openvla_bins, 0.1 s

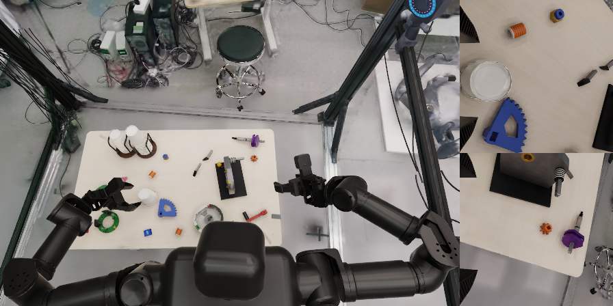R 224 113 1122, -33 -7 94, 92 -27 30, 94. L -417 190 1222, 50 4 86, 51 80 -33, 80. Camera 1288, -1 -38 -93

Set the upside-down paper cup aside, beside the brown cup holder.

128 128 128 128 128 128 255 129 128 130 128 128 128 218
